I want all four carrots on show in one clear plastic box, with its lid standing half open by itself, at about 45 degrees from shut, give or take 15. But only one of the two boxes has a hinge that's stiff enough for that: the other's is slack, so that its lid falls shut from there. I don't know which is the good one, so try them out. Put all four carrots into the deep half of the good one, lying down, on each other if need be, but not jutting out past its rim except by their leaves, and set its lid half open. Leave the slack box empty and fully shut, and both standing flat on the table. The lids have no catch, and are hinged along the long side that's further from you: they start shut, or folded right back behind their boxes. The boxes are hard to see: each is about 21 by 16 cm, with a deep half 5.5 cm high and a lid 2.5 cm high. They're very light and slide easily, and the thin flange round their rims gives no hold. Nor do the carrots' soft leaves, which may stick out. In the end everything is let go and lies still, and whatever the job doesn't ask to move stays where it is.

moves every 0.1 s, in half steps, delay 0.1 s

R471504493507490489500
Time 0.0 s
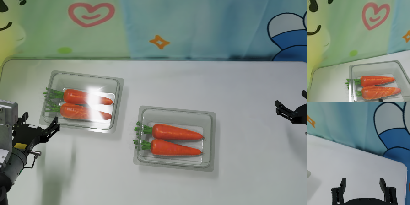C570 R587709332469557576593502536070e592702208 L428710318513559580598502482071e440699193

R441506486512480479500
R453510485505486487500
R455510485508486485500
R441508486515480477500
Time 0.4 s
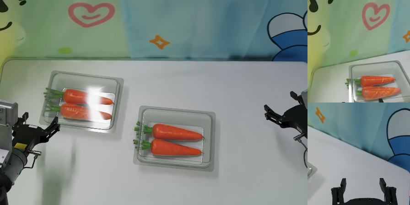C570 R578710330468555577588486546070e593702204 L428710318513559580598502482071e440699193

R453510485507484487500
R453510485505484487500
R441508486513480477500
R453506487508484485500
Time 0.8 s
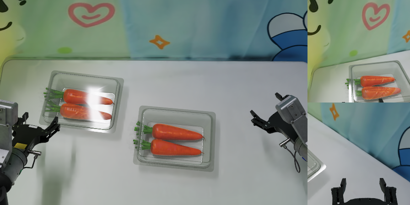C570 R567711328465553578578471555070e594701200 L428710318513559580598502482071e440699193

R454508483508484485500
R443508484515480477500
R453510485507484487500
R455508485508484485500
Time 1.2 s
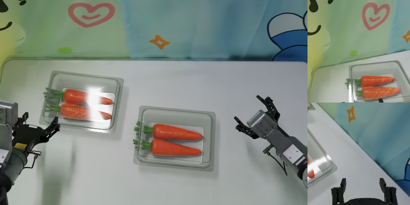C570 R557712325462552577568459561070e596700197 L428710318513559580598502482071e440699193

R441506486513480477500
R453506487507486487500
R453502487508484485500
R441500486513478477500
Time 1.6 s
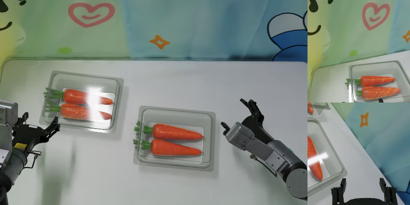C570 R549713323461551576556448564070e598699198 L428710318513559580598502482071e440699193

R427494484517474476500
R429492486517476474500
R427486488517474476500
R427480490517474476500
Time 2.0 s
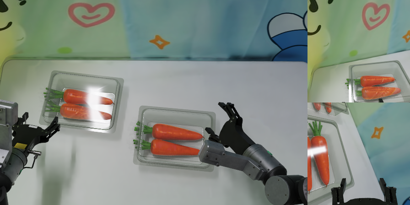C570 R536713320458551575534432565070e602698202 L428710318513559580598502482071e440699193

R429476490521476476500
R427472490522476480500
R454482495513484489500
R458478497513486487500
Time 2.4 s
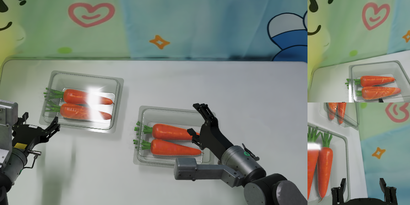C570 R521708318452547574512420559070e604698210 L428710318513559580598502482071e440699193

R446472496520482480500
R456478495513484489500
R456472497513484487500
R446464498520480480500
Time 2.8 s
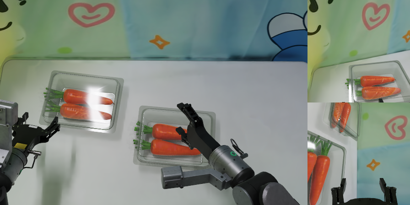C570 R513704317450545574496413550070e603698217 L428710318513559580598502482071e440699193

R430454496524476481500
R432456499522476480500
R434464499522476478500
R436470499524476479500
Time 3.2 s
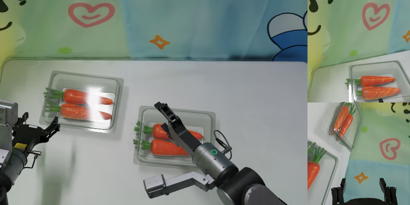C570 R499696316444541572475409533070e601697228 L428710318513559580598502482071e440699193

R436488495522478478500
R440500496521480476500
R440522494513486473500
R442536494507494473500
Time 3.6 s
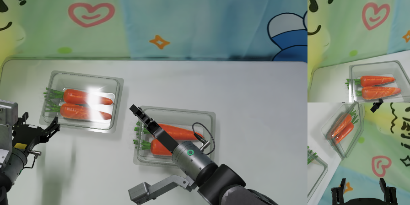C570 R488697315442542570455412516070e595696237 L428710318513559580598502482071e440699193

R449536492504496478500
R456542493504496480500
R462556494504498478500
R463558490502498478500
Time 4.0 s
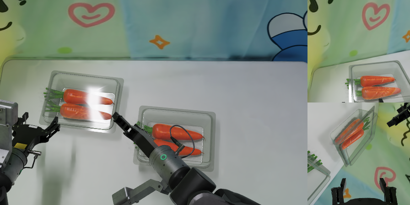C570 R479707314449549570441420512070e587697242 L428710318513559580598502482071e440699193

R473540493502498486500
R478532496503498490500
R482534498503498488500
R480532496501498490500
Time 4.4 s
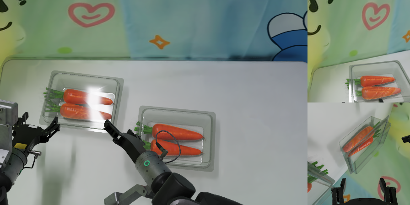C570 R475716312453553571433426510070e582697244 L428710318513559580598502482071e440699193

R484522496501498492500
R488518497501498492500
R490514499503500494500
R492512499502500496500
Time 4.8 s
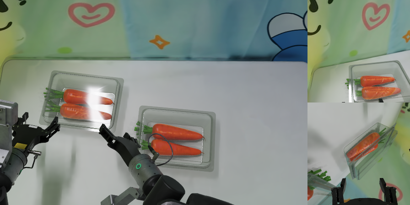C570 R472720312455555571429430509070e579697244 L428710318513559580598502482071e440699193

R492512497500498496500
R492510499
R492510501500500496500
R492510499
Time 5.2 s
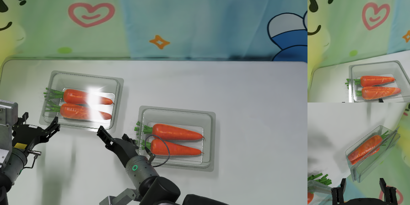C570 R471723312456556571427432509070e577697244 L428710318513559580598502482071e440699193

R494504499
Re501496510
hold
hold
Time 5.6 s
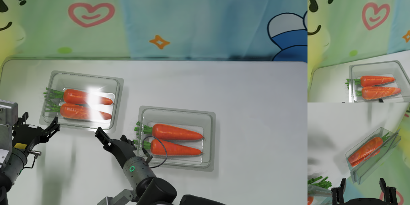C570 R470723311456556571427432509070e576697245 L428710318513559580598502482071e440699193

hold
hold
R497512508
R491522513
R486526515
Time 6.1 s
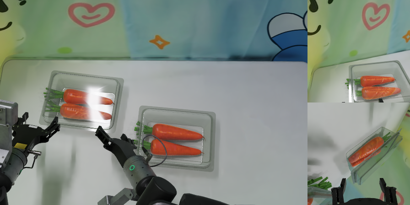C570 R470725313457556571427432509070e576696246 L428710318513559580598502482071e440699193

R482524514
R484516518
R484510520
R486498521e485488523
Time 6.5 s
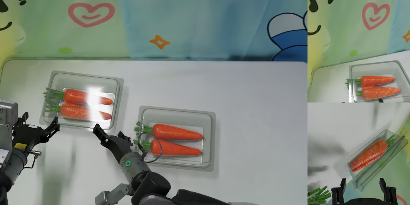C570 R467730316457556571427432509070e573696247 L428710318513559580598502482071e440699193

R486492519500502502500e485486525
R486476515500504504500
R489470507495506508500
R495458508490512517500
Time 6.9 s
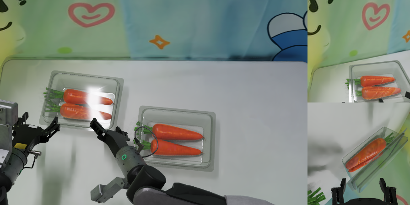C570 R465727319458557571429431513070e571695249 L428710318513559580598502482071e440699193

R501450512487516525500
R503452512487518529500
R507458511485516531500e508500499
R507464511484514534500e514500500
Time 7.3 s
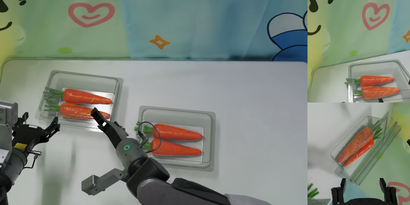C570 R466719321456556570443422526070e570695248 L428710318513559580598502482071e440699193

R512462519486514533500
R512470515484512533500
R513474513484512533500
R516478516482512532500
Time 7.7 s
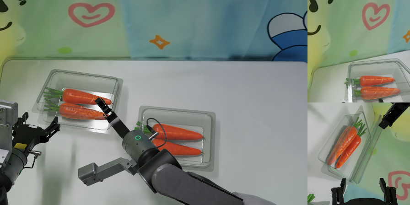C570 R467711325448551568469414541070e573696246 L428710318513559580598502482071e440699193

R514478516482510534500e515506488
R514478518482510534500e517504492
R518478522485508531500
R516478522482508532500
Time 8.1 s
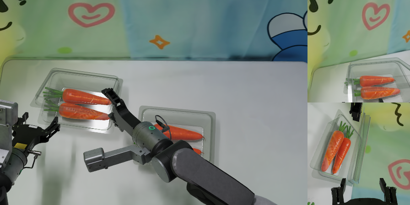C570 R469706328440546565493416553070e574698243 L428710318513559580598502482071e440699193

R516480522480506532500
R512478523480506534500
R513478530480506532500e504500500
R513482530478506532500e505496509
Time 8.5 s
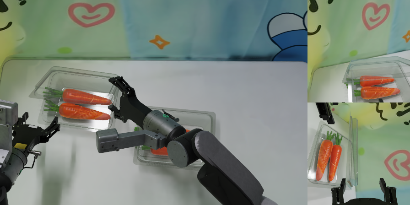C570 R471701332431540561515426566070e574699240 L428710318513559580598502482071e440699193

R516478536481506530500
R516480540479506528500
R514480540477508528500
R506490519491504511500
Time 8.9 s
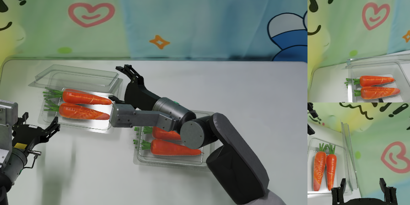C570 R474698340426535558532442575070e574698241 L428710318513559580598502482071e440699193

R497500494507500495500e524492517
R490508477514496483500e538492518
R493512475517494478500
R492508479514494481500
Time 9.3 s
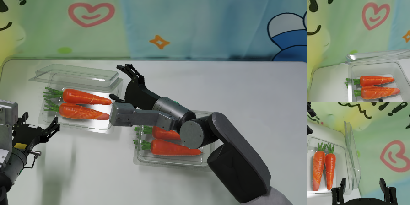C570 R474699337429537560526434571070e576698243 L428710318513559580598502482071e440699193

R493504487509496491500
R495504489507498493500
R497504490509498489500
R495506487507498489500e515492512
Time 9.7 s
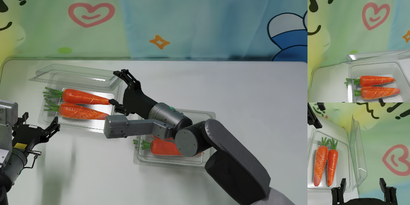C570 R473700335430538561520429568070e578697244 L428710318513559580598502482071e440699193

R495504489507498491500e515492514
R495502489509498489500
R497504490507500489500
R497502492505498494500
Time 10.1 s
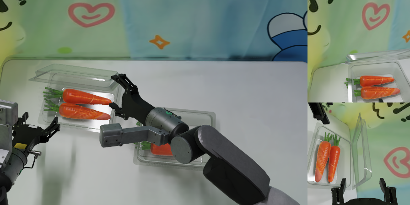C570 R472702333434541563513424564070e580696246 L428710318513559580598502482071e440699193

R496498498
hold
hold
hold
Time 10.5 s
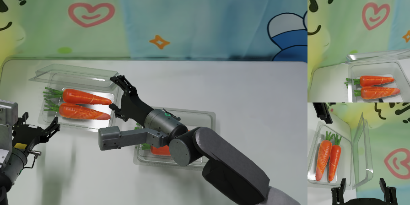C570 R472702332433541562512423563070e580696246 L428710318513559580598502482071e440699193

hold
R500494514491504513500
R501488530481508526500
R506486541477510530500
R506488541477508530500
R510486541477510530500
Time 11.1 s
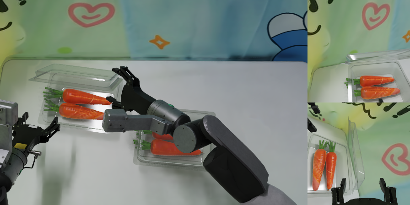C570 R472699339428536560529437572070e576696246 L428710318513559580598502482071e440699193

R512488540477510530500
R512486541475508529500e493492513
R515490544475508527500e496488522
R518488552477510526500
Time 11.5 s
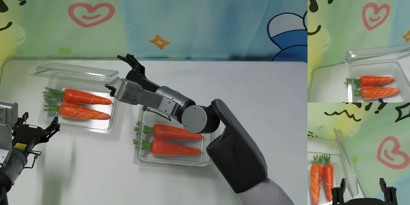C570 R474696347424531558545460580070e572696247 L428710318513559580598502482071e440699193

R514490552477510528500
R512492552475510527500
R512496554475510527500e489482527
R512500556473512525500e494478534
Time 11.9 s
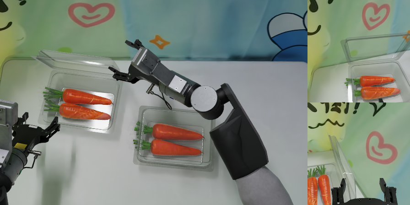C570 R476695356423526558555482582070e568694250 L428710318513559580598502482071e440699193

R516508558472512519500
R516508552474510519500
R516504542476508519500
R530496505487504511500e524500503
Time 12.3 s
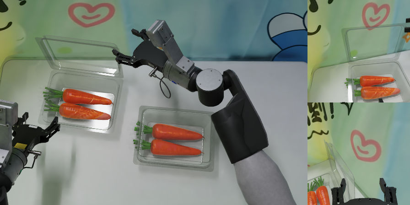C570 R480697368423526558562510578070e567690255 L428710318513559580598502482071e440699193

R539484472e550518481
R551490453
R554492448504500500500
R535498470
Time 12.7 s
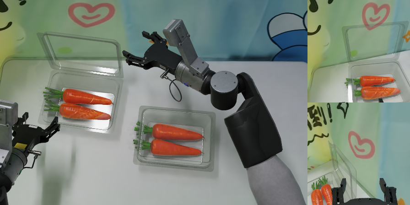C570 R488692360423524559562510578070e575693251 L428710318513559580598502482071e440699193

R537506470510496501500e547514471
R549500459518492504500e561516460
R562512452520494502500
R542512468512496501500
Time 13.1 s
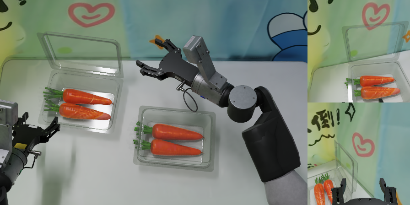C570 R497691353420515558559502581070e584696244 L428710318513559580598502482071e440699193

R542512468512496501500
R551502459520494504500
R562510452520494504500
R542512468510496501500
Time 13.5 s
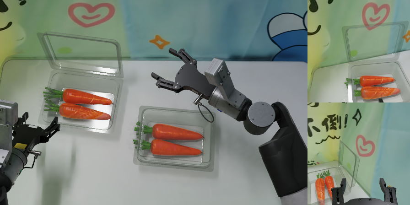C570 R506691345417505556555493583070e592698236 L428710318513559580598502482071e440699193

R542510468512496501500
R549500457520494504500
R560510452520494504500
R538510468512496501500
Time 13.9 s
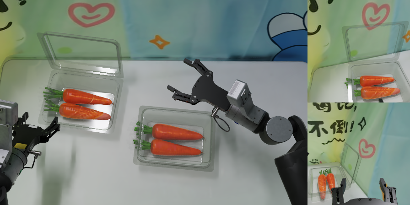C570 R515690337415495552552484584070e599698228 L428710318513559580598502482071e440699193

R536506466514496500500
R542494450522494500500
R541500454518494500500
R528502463523496494500
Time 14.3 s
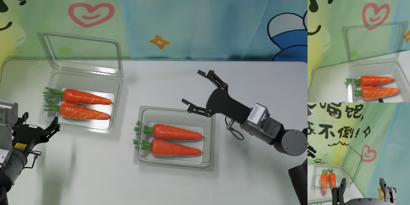C570 R522690329413488547549473583070e603697222 L428710318513559580598502482071e440699193

R524498466531496491500e508498481
R522496464533496490500
R522496466534498488500
R518494464536496488500
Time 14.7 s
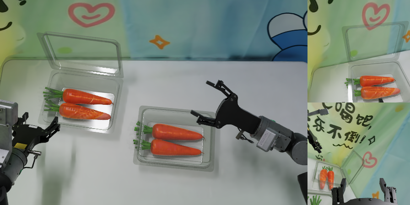C570 R526688322410484541543449574070e606697218 L428710318513559580598502482071e440699193

R516492464536496488500
R516492464534496488500
R516490464533496490500
R514494465533496490500
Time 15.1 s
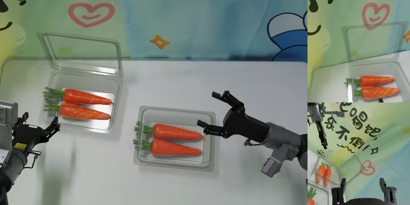C570 R529686314407481533536428559070e608696216 L428710318513559580598502482071e440699193

R514496467533498490500
R513500469535498490500
R511502471535496490500
R511506475533496490500
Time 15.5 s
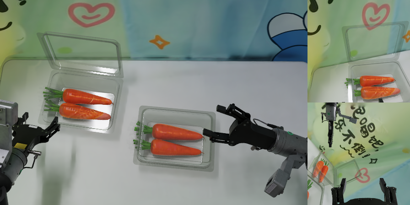C570 R531686307405482525527412538070e608696214 L428710318513559580598502482071e440699193

R513510477534498488500
R515520477522504478500
R514538465514506465500
R515546471512510465500
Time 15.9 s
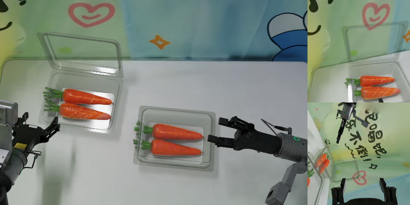C570 R533690302403493524512403521070e610695210 L428710318513559580598502482071e440699193

R515554477510510467500e509490453
R514562483509512469500e507490456
R512570483510510467500
R512570485510510467500
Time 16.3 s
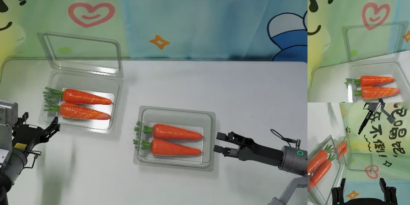C570 R536704299406516531488402513070e610694201 L428710318513559580598502482071e440699193

R511564487512510467500e490498459
R509558489511510471500e506488462
R508554485507506475500
R503542486504506480500
